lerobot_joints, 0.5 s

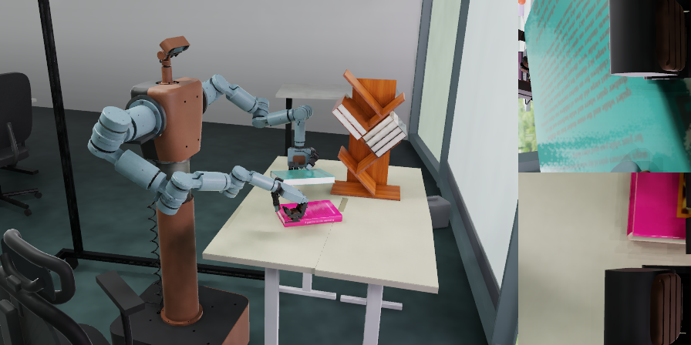R joints 148 -98 -1 51 1 -28 -107, 483 2 48, -40 -9 -91, -90 -16 41, 42, tips -75 -72 110, -79 -123 116, -57 -135 114, -14 -82 63, 5 -92 54. L joints -128 -49 -74 78 -48 -106 69, 473 381 78, 38 -92 -2, -34 -12 -93, 20, tips -65 85 94, -74 119 110, -50 129 109, -12 83 62, 8 92 53. Camera 980 -1679 856, -32 88 -34, 94 34 0
{"right_j1.pos": 148.0, "right_j2.pos": -98.4, "right_j3.pos": -1.1, "right_j4.pos": 51.3, "right_j5.pos": 1.0, "right_j6.pos": -27.6, "right_j7.pos": -107.4, "right_grip.pos": 29, "right_thumb_x.pos": -74.7, "right_thumb_y.pos": -71.7, "right_thumb_z.pos": 109.8, "right_index_x.pos": -79.4, "right_index_y.pos": -122.9, "right_index_z.pos": 115.7, "right_middle_x.pos": -56.9, "right_middle_y.pos": -134.9, "right_middle_z.pos": 113.7, "right_ring_x.pos": -14.2, "right_ring_y.pos": -82.1, "right_ring_z.pos": 63.0, "right_little_x.pos": 5.5, "right_little_y.pos": -92.2, "right_little_z.pos": 53.9, "left_j1.pos": -127.5, "left_j2.pos": -48.7, "left_j3.pos": -73.5, "left_j4.pos": 77.8, "left_j5.pos": -48.0, "left_j6.pos": -106.4, "left_j7.pos": 69.0, "left_grip.pos": 14, "left_thumb_x.pos": -64.9, "left_thumb_y.pos": 85.0, "left_thumb_z.pos": 94.4, "left_index_x.pos": -73.8, "left_index_y.pos": 119.2, "left_index_z.pos": 109.9, "left_middle_x.pos": -50.4, "left_middle_y.pos": 128.8, "left_middle_z.pos": 108.8, "left_ring_x.pos": -12.2, "left_ring_y.pos": 82.8, "left_ring_z.pos": 61.7, "left_little_x.pos": 8.3, "left_little_y.pos": 91.5, "left_little_z.pos": 52.8}

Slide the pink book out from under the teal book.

{"right_j1.pos": 147.8, "right_j2.pos": -92.4, "right_j3.pos": -0.2, "right_j4.pos": 57.5, "right_j5.pos": 1.6, "right_j6.pos": -28.3, "right_j7.pos": -109.1, "right_grip.pos": 33, "right_thumb_x.pos": -74.7, "right_thumb_y.pos": -71.6, "right_thumb_z.pos": 109.9, "right_index_x.pos": -78.9, "right_index_y.pos": -121.8, "right_index_z.pos": 115.4, "right_middle_x.pos": -58.3, "right_middle_y.pos": -138.2, "right_middle_z.pos": 114.4, "right_ring_x.pos": -14.1, "right_ring_y.pos": -82.0, "right_ring_z.pos": 62.6, "right_little_x.pos": 5.5, "right_little_y.pos": -92.1, "right_little_z.pos": 53.6, "left_j1.pos": -127.5, "left_j2.pos": -48.7, "left_j3.pos": -73.5, "left_j4.pos": 77.8, "left_j5.pos": -48.0, "left_j6.pos": -106.4, "left_j7.pos": 69.0, "left_grip.pos": 9, "left_thumb_x.pos": -65.2, "left_thumb_y.pos": 84.9, "left_thumb_z.pos": 94.6, "left_index_x.pos": -74.1, "left_index_y.pos": 119.9, "left_index_z.pos": 110.2, "left_middle_x.pos": -50.4, "left_middle_y.pos": 128.8, "left_middle_z.pos": 108.8, "left_ring_x.pos": -12.1, "left_ring_y.pos": 82.4, "left_ring_z.pos": 61.0, "left_little_x.pos": 8.3, "left_little_y.pos": 91.5, "left_little_z.pos": 52.8}
